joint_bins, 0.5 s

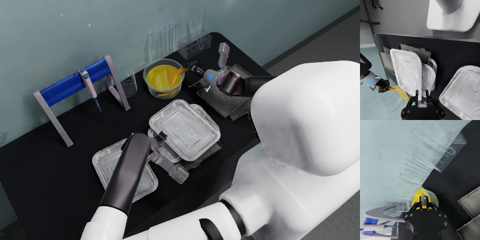R joints 49 37 -71 -81 124 -25 -23, 644 -162 116, 92 12 -38, -26 -53 -80, 12. L joints -47 64 61 -116 39 -23 -45, 396 130 125, 33 -48 -81, -12 83 -54, 25. Camera -82 375 1103, 44 -31 -84, -57 -82 0

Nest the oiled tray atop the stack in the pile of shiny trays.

142 136 128 133 129 164 133 0 128 128 128 128 128 128 128 96
